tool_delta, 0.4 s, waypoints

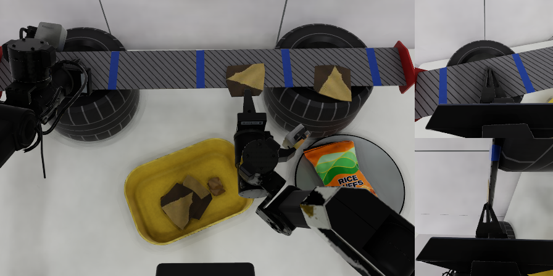R 73 689 410, -1 0 100, 0 100 0, 0. L -255 680 479, 15 54 83, 98 0 -17, 0. Camera 851, 0 91 42, 100 0 0

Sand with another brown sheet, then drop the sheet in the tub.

R419509496500499500499 L478499508500492500500
